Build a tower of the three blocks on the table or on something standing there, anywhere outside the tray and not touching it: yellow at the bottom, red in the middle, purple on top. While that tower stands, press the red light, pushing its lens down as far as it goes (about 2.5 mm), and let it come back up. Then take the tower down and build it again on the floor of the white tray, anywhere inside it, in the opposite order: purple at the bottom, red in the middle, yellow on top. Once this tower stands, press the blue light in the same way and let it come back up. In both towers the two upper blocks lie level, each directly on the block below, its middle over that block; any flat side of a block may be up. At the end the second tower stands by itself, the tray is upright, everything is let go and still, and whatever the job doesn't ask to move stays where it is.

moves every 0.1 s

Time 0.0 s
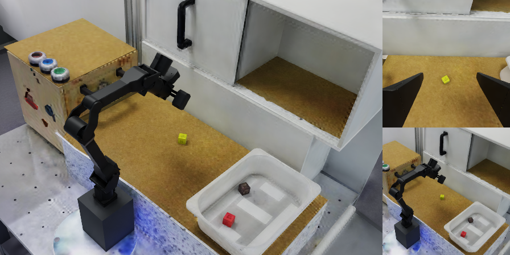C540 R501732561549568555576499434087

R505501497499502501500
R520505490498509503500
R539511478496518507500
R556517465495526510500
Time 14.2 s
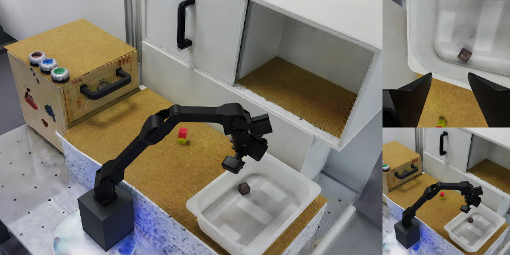C540 R566768510525594522442533425058

R509576464510521520500
R504545480506512512500
R502509497502503502500
R501496502
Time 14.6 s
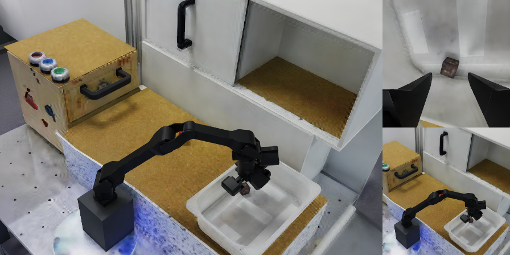C540 R567783503515595526427528438058

hold
hold
hold
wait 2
R501505502
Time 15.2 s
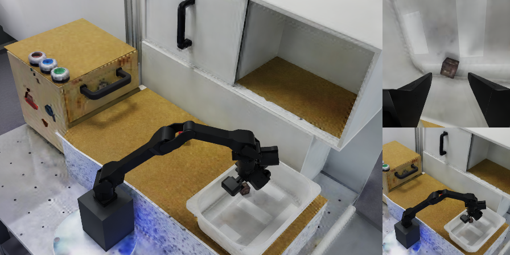C540 R567783503515595526427528438058

R501511503
R502514504500499500500
R502514503
R503513504
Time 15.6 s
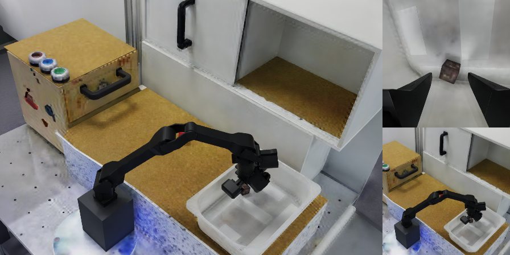C540 R568788504515595526428529437058

R503513503
R503514503500500501491
R502514503500500501491
R501508502500500500465
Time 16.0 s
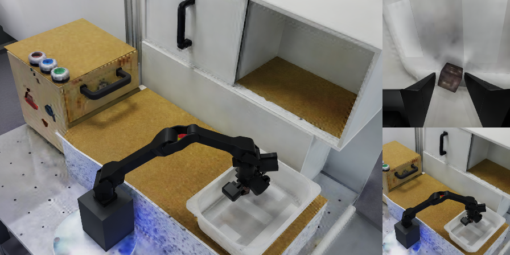C540 R568793505515595526428528437043

R500503501500500500470
R500501499500500500479
R500500499500500500483
R499495499500500500483
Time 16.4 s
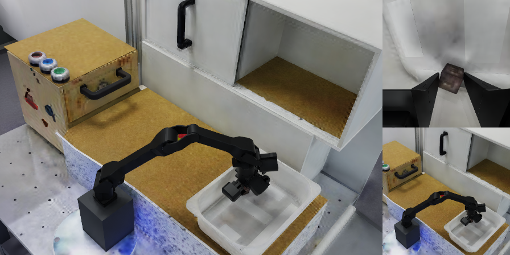C540 R568794506515595526428528437035

R499489498499500500483
R500485498
R499485498
R498486497
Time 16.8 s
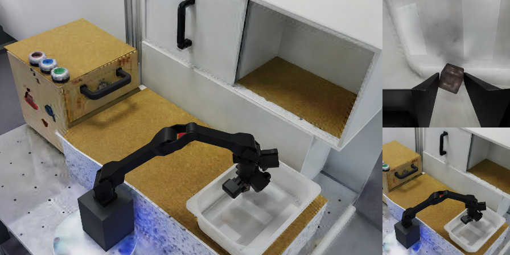C540 R568789505515596525428528437035

R498486496
R498486495
R497486495
R497486495
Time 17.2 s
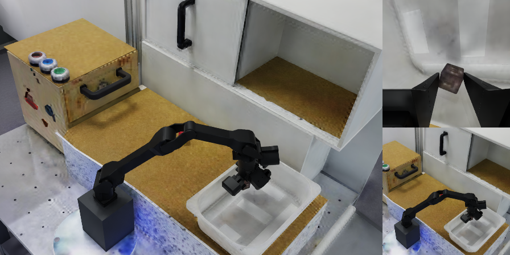C540 R567784503515596525428528437035

R497486495
R498492497
R499497500
hold
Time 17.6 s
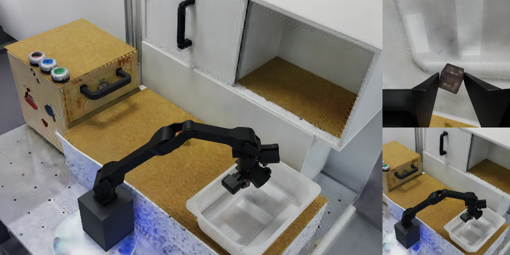C540 R567780502515596525428528437035

hold
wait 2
R501478499500500495490
R500438499500500485490
R497425500500500482490
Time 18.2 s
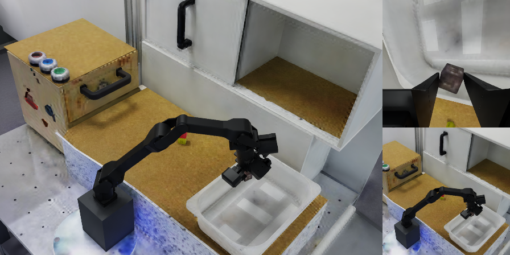C540 R567766502526593525431536437035

R497456501500500490490
R499492500
R500503499
hold
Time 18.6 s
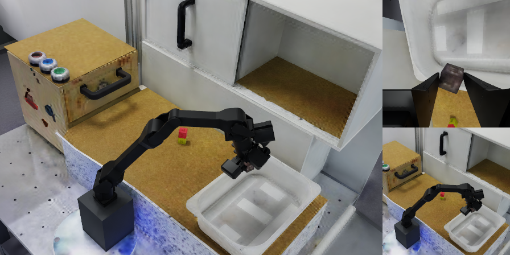C540 R567759502531592525433540437035

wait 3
R498501508500498500490
R492503529500492501490
R481509557500485503490
R468512581499478504490
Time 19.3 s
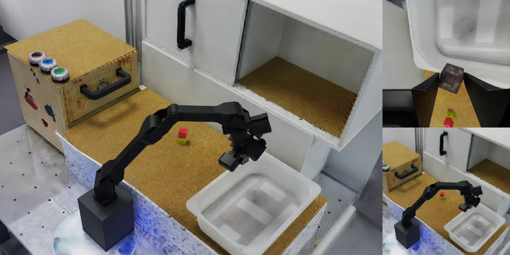C540 R561761517525592529442538428035

R453515593499473505490
R439516597498469505490
R426518591498468506490
R419518581497469506490
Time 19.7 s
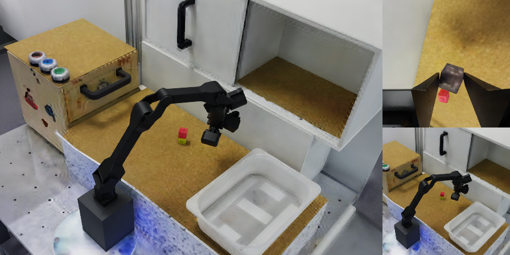C540 R536767554504594533474533409035

R420515566497471505490
R427513549497475504490
R442511532498481503490
R464507518499488501490
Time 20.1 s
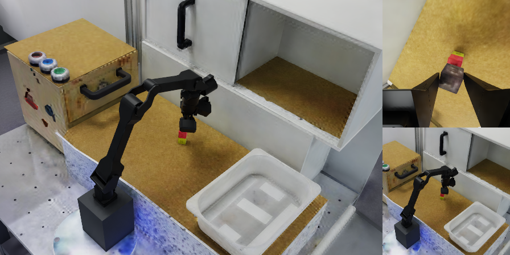C540 R511772572490595529501529404035

R486502506500495500490
R497500501
hold
hold
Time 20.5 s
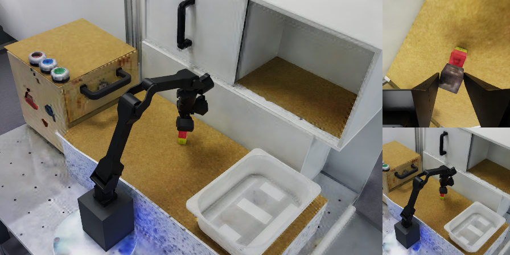C540 R507772573489595528505529404034

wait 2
R503503500
R507504500
R508507501
R507507501
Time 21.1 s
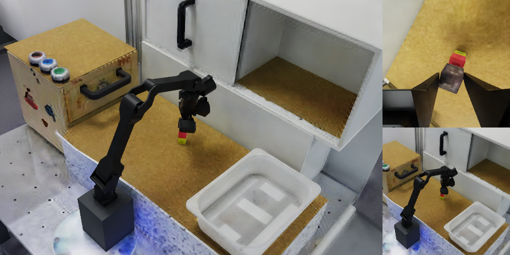C540 R510774573489595528505529404034

R504509501
R504509501
R502508500
R501507500
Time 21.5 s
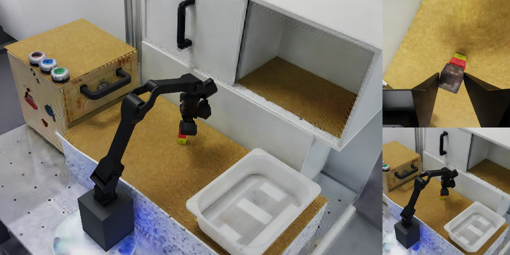C540 R511777573489595528505529404034

R500505500
R500504501
R500502500500499500514
R500501500500499500510
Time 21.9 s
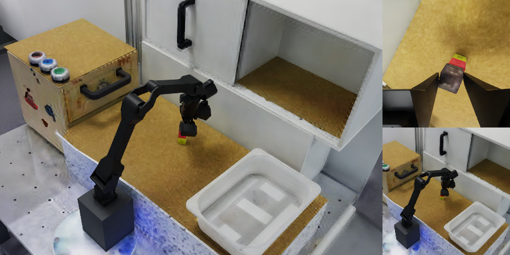C540 R511778574489595528506529404042

R500500500500500500524
R500499500500500500511
R500492500500500500508
R500488500
